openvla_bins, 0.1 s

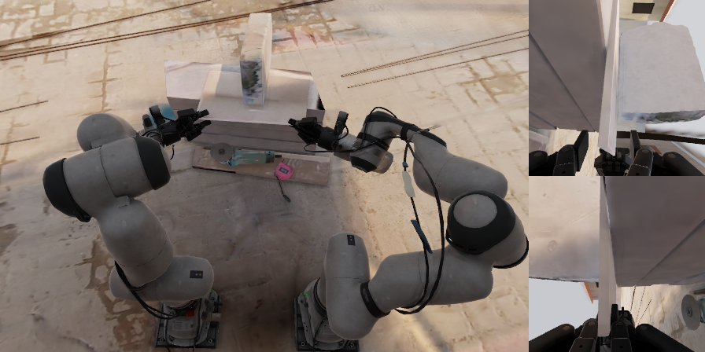R 99 -188 1087, -87 -43 25, 0 49 87, 9. L -207 -209 1097, 87 -43 24, 0 -50 -86, 48. Camera 1172, 0 -48 -88

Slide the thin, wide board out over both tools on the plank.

128 129 128 126 127 126 6 128 128 128 128 128 128 22
